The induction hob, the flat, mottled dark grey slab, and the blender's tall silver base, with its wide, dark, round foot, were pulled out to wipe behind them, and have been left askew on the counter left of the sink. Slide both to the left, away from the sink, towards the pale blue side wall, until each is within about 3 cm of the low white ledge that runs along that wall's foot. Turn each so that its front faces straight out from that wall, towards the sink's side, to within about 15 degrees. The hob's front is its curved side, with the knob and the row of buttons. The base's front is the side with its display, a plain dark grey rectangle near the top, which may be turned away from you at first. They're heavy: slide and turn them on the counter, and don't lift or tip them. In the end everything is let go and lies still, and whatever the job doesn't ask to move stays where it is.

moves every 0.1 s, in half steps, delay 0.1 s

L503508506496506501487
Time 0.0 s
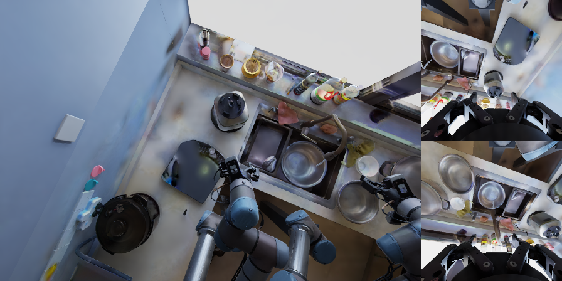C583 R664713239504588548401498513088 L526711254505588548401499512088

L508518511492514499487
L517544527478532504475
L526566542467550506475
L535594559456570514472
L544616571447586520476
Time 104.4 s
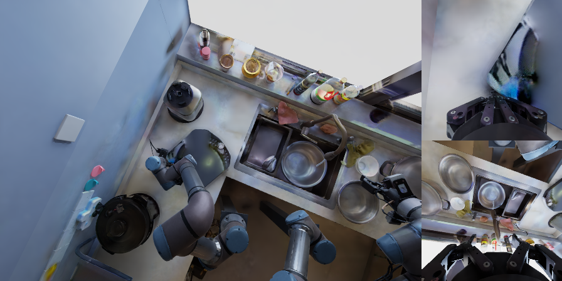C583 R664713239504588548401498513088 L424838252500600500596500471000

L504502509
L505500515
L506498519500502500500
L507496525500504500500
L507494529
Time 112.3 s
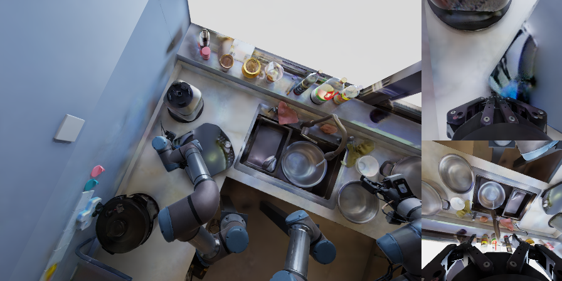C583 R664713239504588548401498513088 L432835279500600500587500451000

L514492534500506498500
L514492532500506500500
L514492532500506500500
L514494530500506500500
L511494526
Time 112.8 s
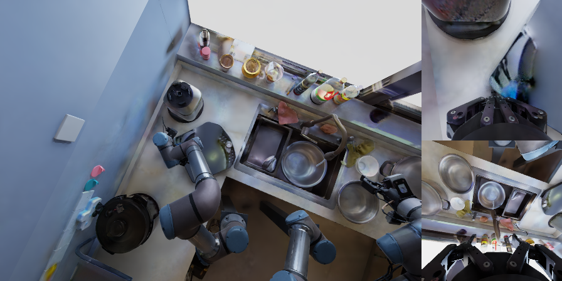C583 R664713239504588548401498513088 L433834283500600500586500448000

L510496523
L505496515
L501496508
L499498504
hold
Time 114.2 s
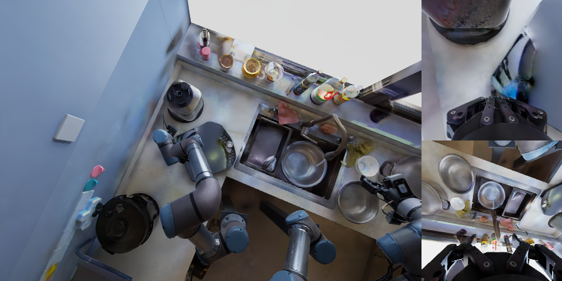C583 R664713239504588548401498513088 L433832286500600500585499447000

L487436494
L501452494500494500500
L515466495500488500500
L552480493500466500500
L585488489500448500500
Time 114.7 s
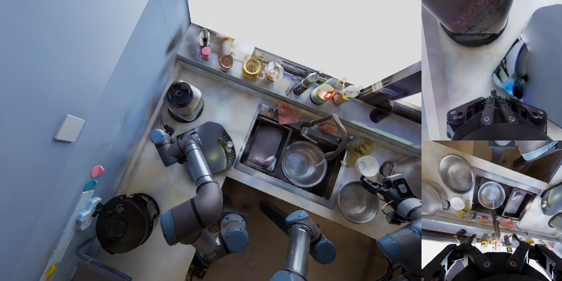C583 R664713239504588548401498513088 L433824285500600499586499449000

L623494484500426500500
L649494481500408502500
L669496477500396502500
L679496478500390502500
L684496474500386502500
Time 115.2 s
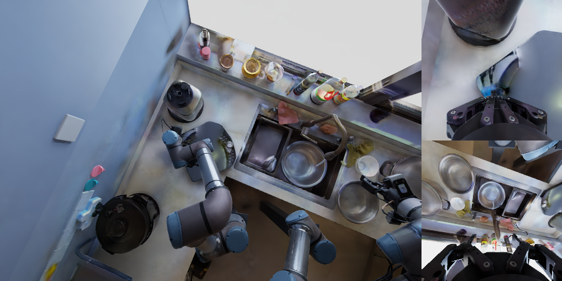C583 R664713239504588548401498513088 L451823283500600499599499485000

L686496474502386502500
L688496474502386502500
L688498474502384500500
L688498474502384500500
L688498474500384500500
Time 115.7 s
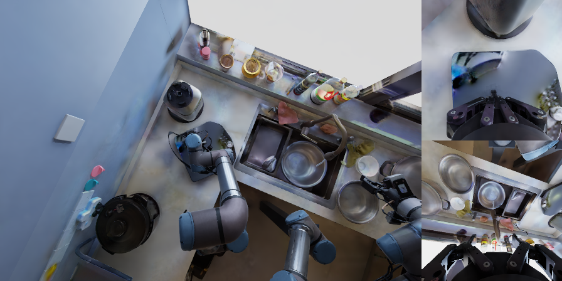C583 R664713239504588548401498513088 L479823279500600500590500543000

L688498474500384500500
L688498474500384500500
L688498474500384500500
L688496474500384502500
L688496474500384502500
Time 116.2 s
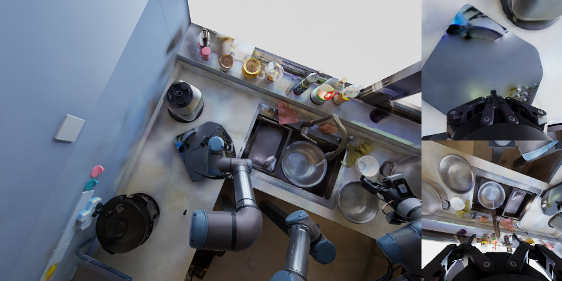C583 R664713239504588548401498513088 L507823275500600499549500587000

L688496474500384502500
L679498476502392500500
L667498478502398500500
L633498482502418500500
L603498485502436500500
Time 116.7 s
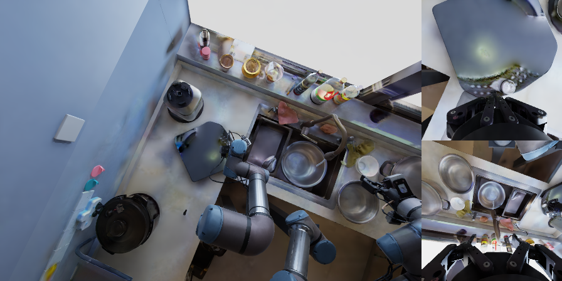C583 R664713239504588548401498513088 L535823272500600500493500600000

L567498490500460500500
L541498492500476500500
L522498496500488500500
L512498498
L506498499
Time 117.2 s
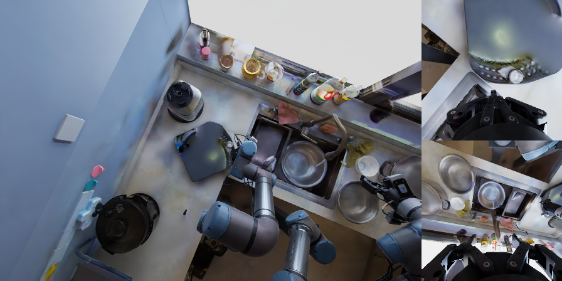C583 R664713239504588548401498513088 L545823271500600500472500596000

L504498499
hold
hold
hold
hold
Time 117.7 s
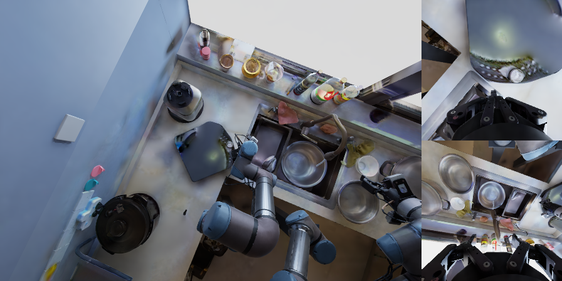C583 R664713239504588548401498513088 L545823270500600500471500596000

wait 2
L494508503
L491516508500496500500
L486536513500494500500
L481556518500492500500
L481568518500492500500
L480576514500492500500
L481570509
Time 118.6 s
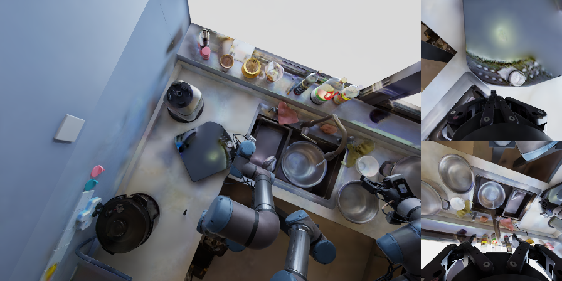C583 R664713239504588548401498513088 L544828272500600500469500595000

L483560505
L486546503
L488534500
L491520496
L491512494
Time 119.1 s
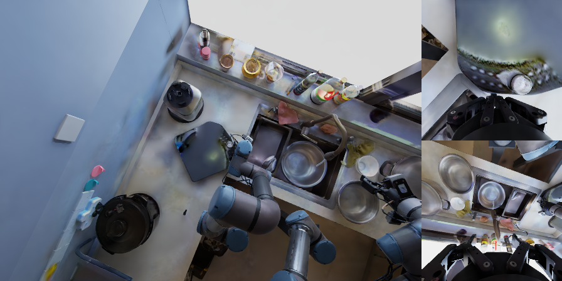C583 R664713239504588548401498513088 L541836273500600500467500594000

L490506490
L487504486
L485502482498502500500
L482500479
L480496477
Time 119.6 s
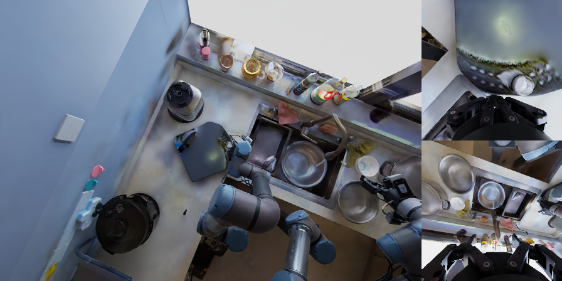C583 R664713239504588548401498513088 L541837272501600500467500594000

L477494476500504502500
L477494474
L475492474
L475492472500504502500
L475492472
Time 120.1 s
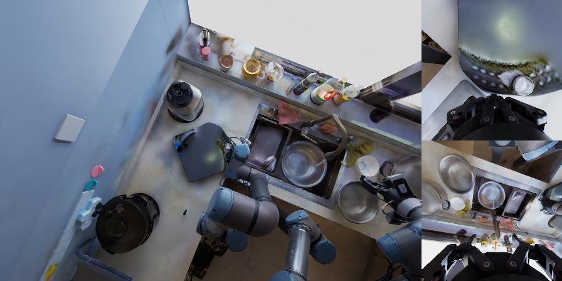C583 R664713239504588548401498513088 L538836268500600500469500595000

L475492472500504500500
L475492472
L473492472500504500500
L473492472
L473492474500504502500
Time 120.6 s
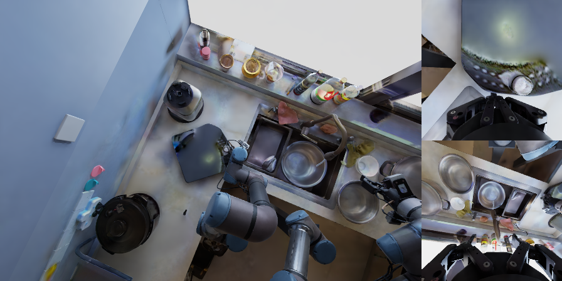C583 R664713239504588548401498513088 L535835264500600500471500596000

L473492474500504502500
L473492474500504502500
L473492474500504500500
L473494474500504500500
L475494476
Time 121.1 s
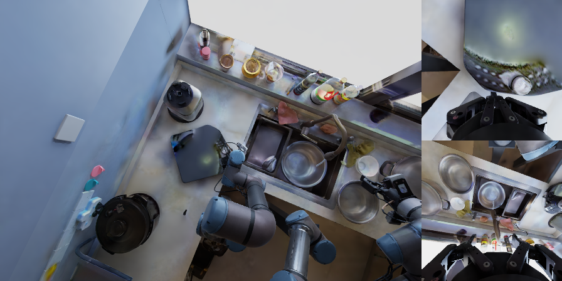C583 R664713239504588548401498513088 L532834260500600500473500596000

L478494480500504500500
L481496483
L488496488
L495496493
L497498496
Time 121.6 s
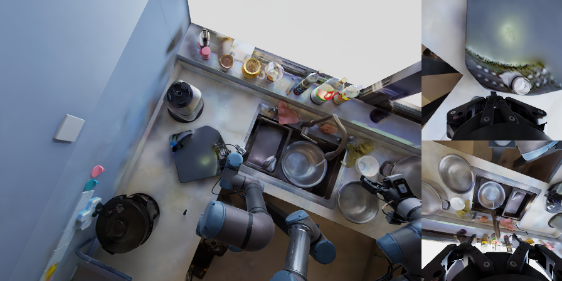C583 R664713239504588548401498513088 L529833257501600500475500597000

hold
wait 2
L504504499
L508510499
L505524495498512502500
L503538493500524502500
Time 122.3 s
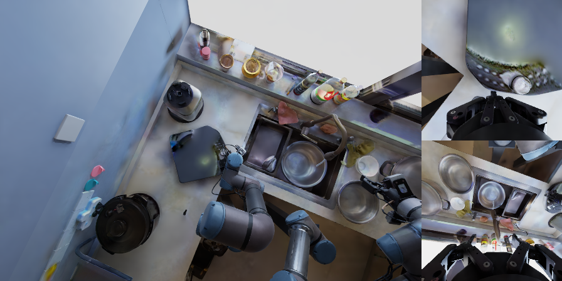C583 R664713239504588548401498513088 L529833257500600500475500597000

L497538494500524500500
L491534496500520500500
L491524496500512500500
L489514494
L488506492
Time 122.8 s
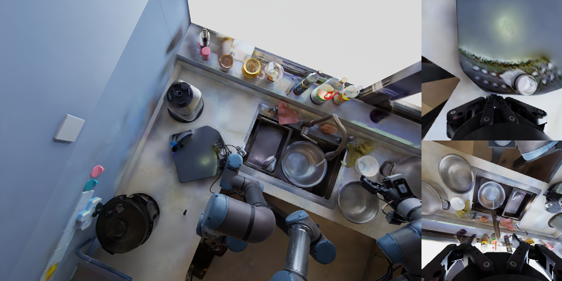C583 R664713239504588548401498513088 L529837256500600500485500599000

L488502490
L483500485
L478498482
L476496480498502500500
L474494480
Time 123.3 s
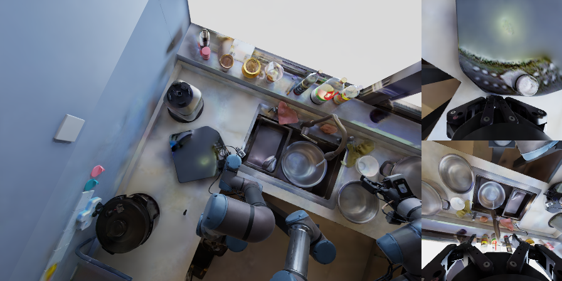C583 R664713239504588548401498513088 L528838255500600500486500599000

L474492478500504500500
L473492476
L471492477500506500500
L471492477
L472490479
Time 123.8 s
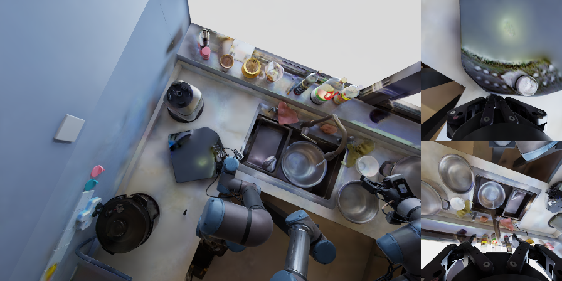C583 R664713239504588548401498513088 L524837252500600500488500599000

L472490479500504502500
L469490477
L469492477500504502500
L469492477
L469492477500506500500
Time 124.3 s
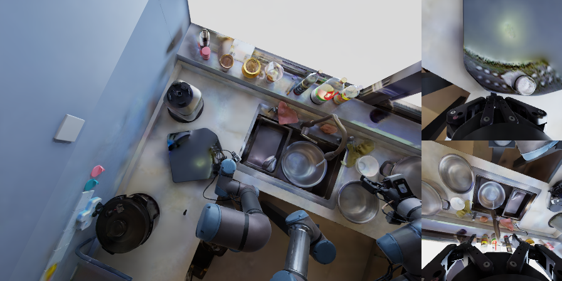C583 R664713239504588548401498513088 L520835248500600500490500600000

L470492479
L470490479
L472490481500504500500
L472492481
L475494484
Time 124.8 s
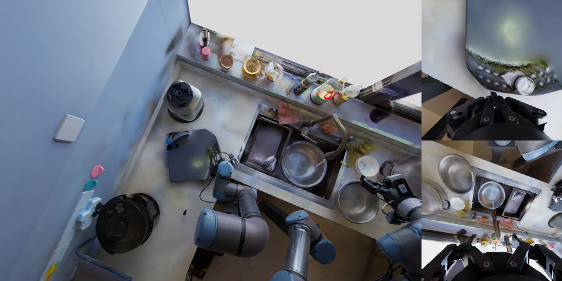C583 R664713239504588548401498513088 L516834245500600500493500600000

L477494486500504500500
L486496490
L495496493
L503502493
L511508494
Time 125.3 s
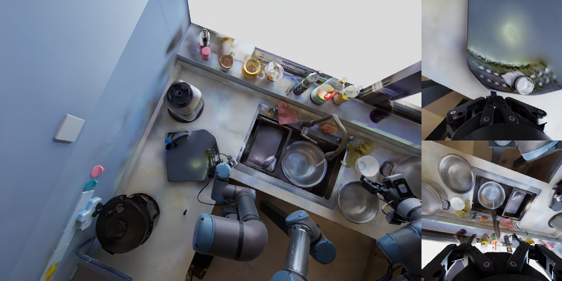C583 R664713239504588548401498513088 L514833243500600500495500600000

L513522506500506502500
L511536518500514500500
L504536520500512500500
L495532519500510500500
L490522512500506500500
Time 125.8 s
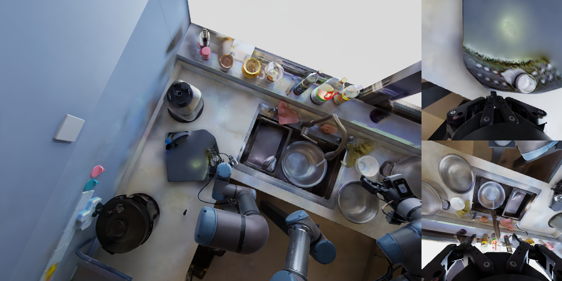C583 R664713239504588548401498513088 L515836244500600500498500600000

L487512504
L487506498
L487502494
L484498493
L482496489500502500500
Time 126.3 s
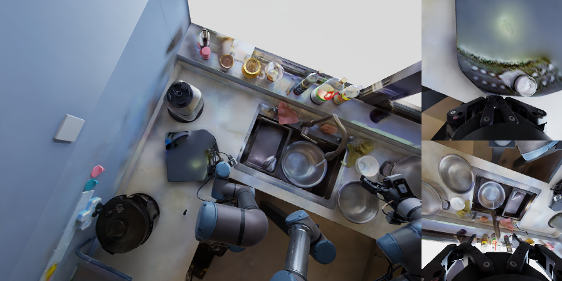C583 R664713239504588548401498513088 L514838245500600500501500600000

L475494484
L472494483500504500500
L470492483
L470492481500504500500
L468492481500504502500
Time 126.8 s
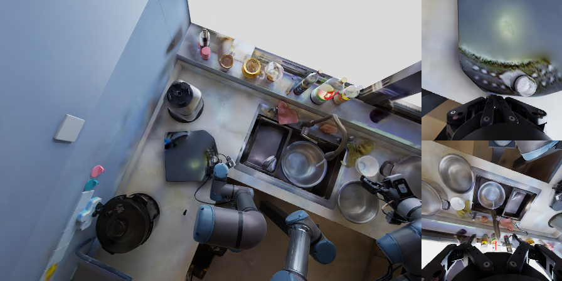C583 R664713239504588548401498513088 L511837243500600500502500600000

L468490481500504502500
L468490481500506502500
L468490481
L468490481
L469490483500504500500
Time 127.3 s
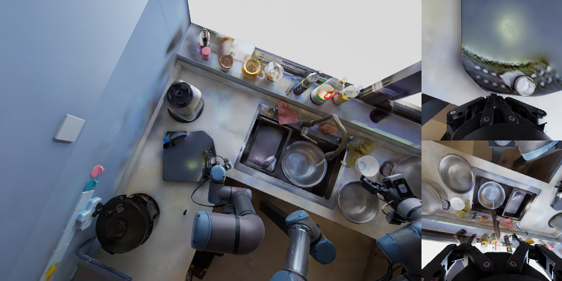C583 R664713239504588548401498513088 L507836240500600500505500600000

L468492481
L466492482500504500500
L467492484
L467492484500506500500
L469492485
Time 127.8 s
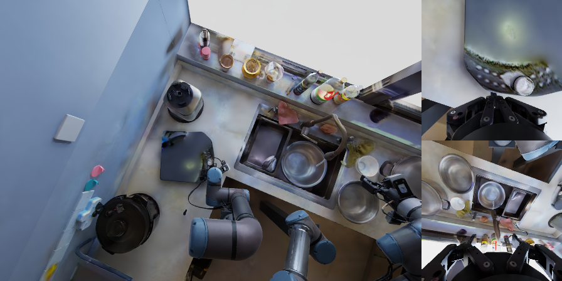C583 R664713239504588548401498513088 L502835237500600500507500600000

L471492485
L474492489
L476492490
L484494493
L493494495
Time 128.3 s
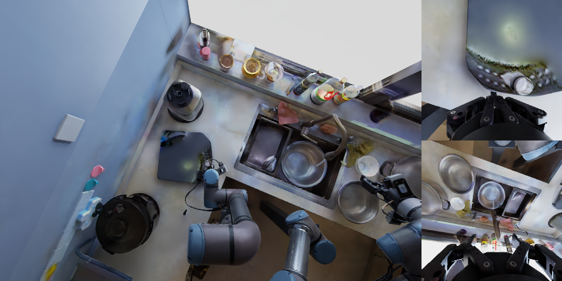C583 R664713239504588548401498513088 L499833235500600500509500600000

L497496496
hold
hold
hold
hold
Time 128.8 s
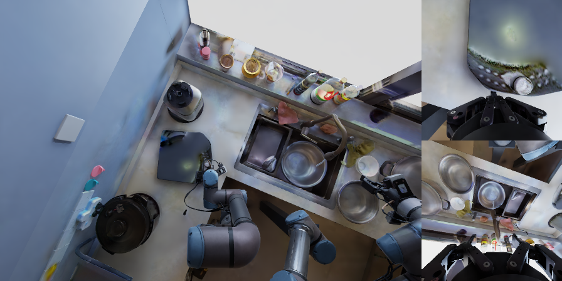C583 R664713239504588548401498513088 L498833235500600500509500600000

hold
L504506499
L508510497
L504524499500514500500
L500538500500526500500
L494538501500526500500
L491534504500520500500
L488524500500512500500
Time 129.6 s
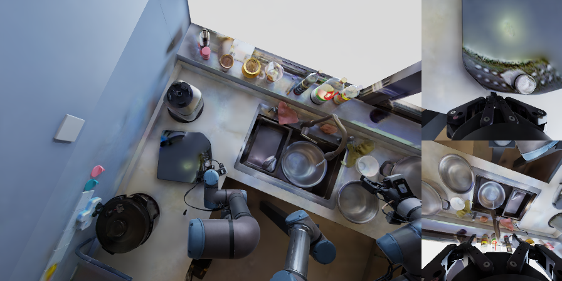C583 R664713239504588548401498513088 L498836235500600500516500599000

L488514500500506500500
L487506498
L485500497
L500500500
hold
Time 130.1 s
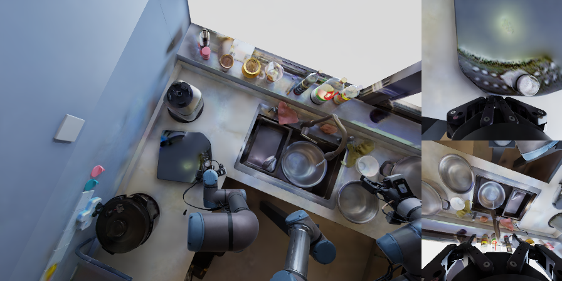C583 R664713239504588548401498513088 L498838234500600500520500598000

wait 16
L496500499
L494498499
L489498498
L485496495
L480494493
L478494492500502500500
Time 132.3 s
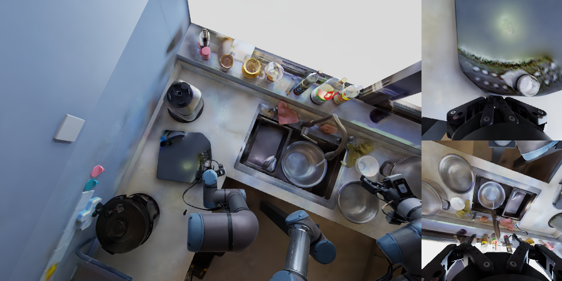C583 R664713239504588548401498513088 L497838234501600500520500598000

L474492491
L472492491500504500500
L470490489
L468490490502506500500
L465490488
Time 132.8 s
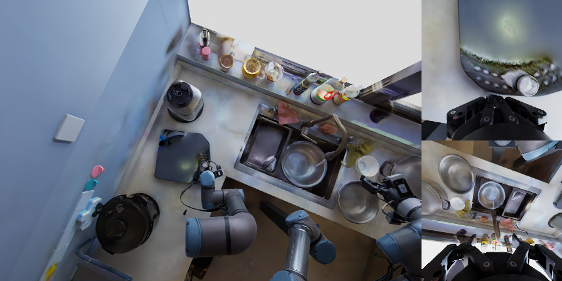C583 R664713239504588548401498513088 L493837232501600499521500598000

L465490488502506502500
L465490488
L466488490500506502500
L466488490
L466488490
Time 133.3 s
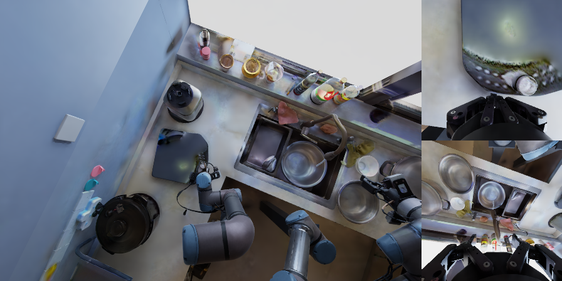C583 R664713239504588548401498513088 L489836230501600500524500597000

L464490490500504500500
L464490490
L464490492500506500500
L464490492
L466490492
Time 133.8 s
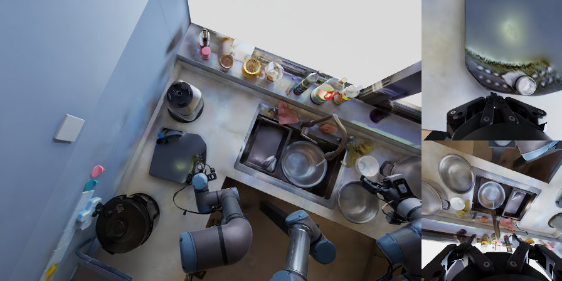C583 R664713239504588548401498513088 L484835229501600499526500597000

L468490494502504502500
L473490495
L475492494
L485492497
L491492498
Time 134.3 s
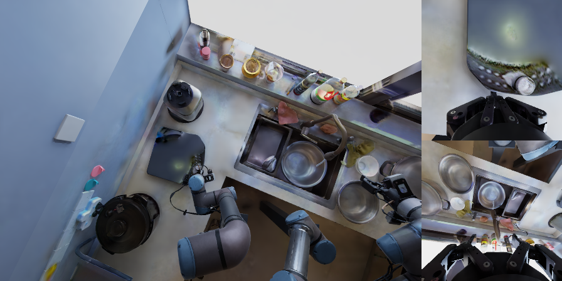C583 R664713239504588548401498513088 L480833227501600500528500596000

L496494499
L498496498
hold
hold
hold
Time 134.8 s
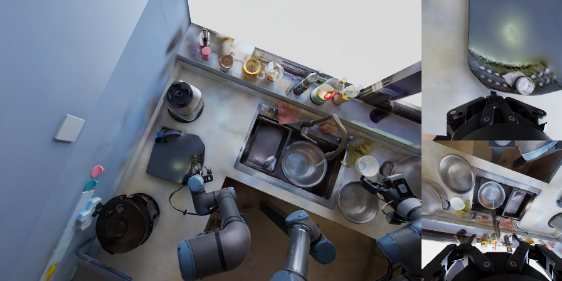C583 R664713239504588548401498513088 L479833227501600500528500596000

L504504497
L509508494
L513522502500510500500
L514536510498520500500
L508538513498518500500
L500534512498514500500
L494524509500508500500
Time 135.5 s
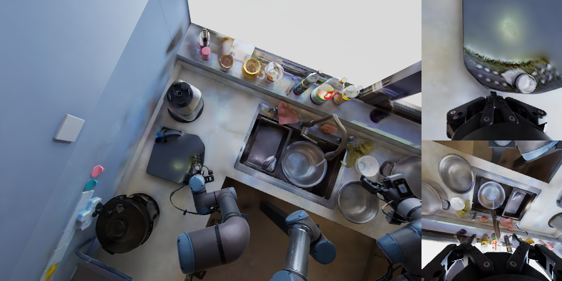C583 R664713239504588548401498513088 L480836228500600500533500594000

L491514506
L488506502
L487502498
L483498497500502500500
L477496496
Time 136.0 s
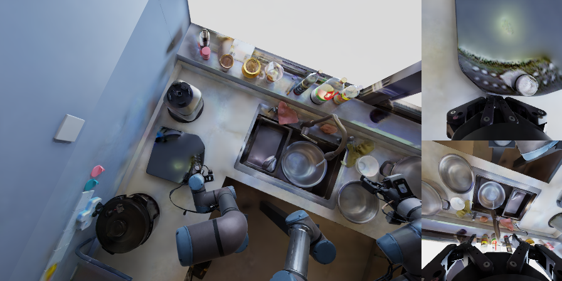C583 R664713239504588548401498513088 L479838228501600500536499593000

L473494495498504500500
L471492495
L500500500500500500500
hold
L505502503
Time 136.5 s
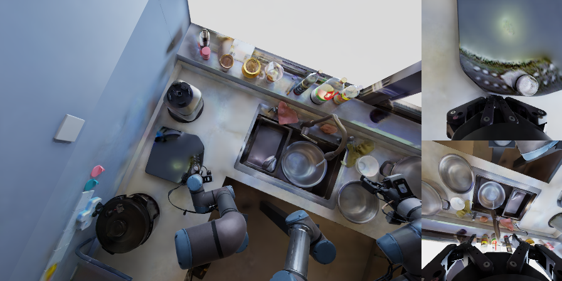C583 R664713239504588548401498513088 L477837228501600500536500593000

L505502503
L504502501
L504502499
hold
hold
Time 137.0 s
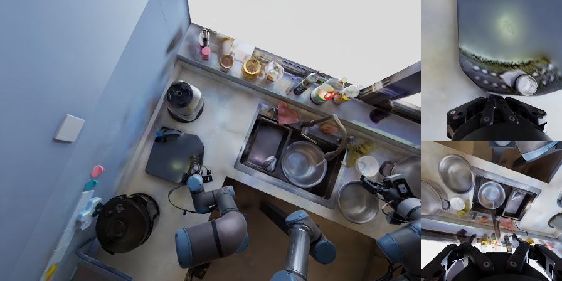C583 R664713239504588548401498513088 L478837228500600501536499593000

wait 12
L494498503
L491498506500502502500
L489496504
L486496503
L482494499
L477494498500502502500
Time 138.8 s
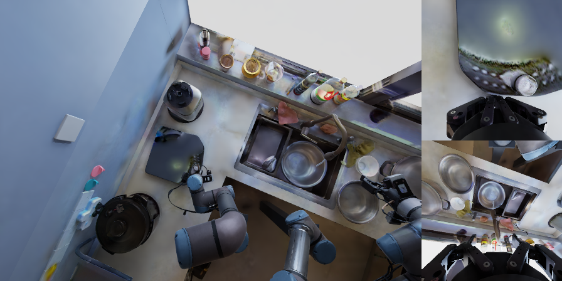C583 R664713239504588548401498513088 L477837228500600500537500593000

L473492497
L469490496500504502500
L467490496
L464490494500506500500
L464490494
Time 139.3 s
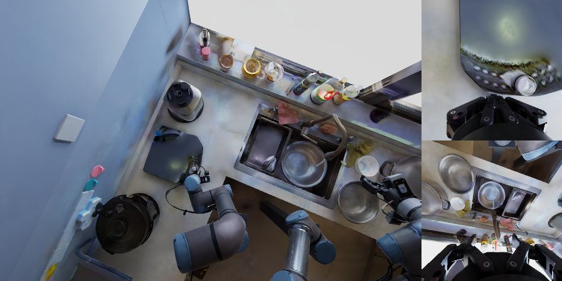C583 R664713239504588548401498513088 L474836227500600500538500592000

L462490495
L463490497500504502500
L463490497500504502500
L463488497500506502500
L463488497
